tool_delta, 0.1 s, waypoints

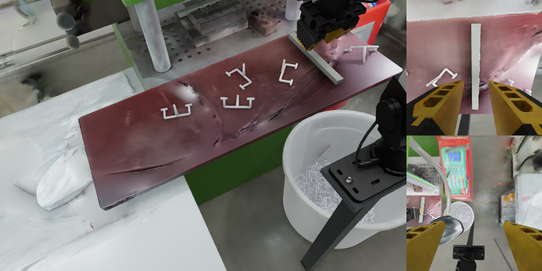R 545 130 673, -22 87 44, 90 1 43, 94. L 198 402 516, -7 98 19, 93 -1 38, 39. Camera 520, -9 81 58, 99 11 0

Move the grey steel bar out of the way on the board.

L489499532501499500497
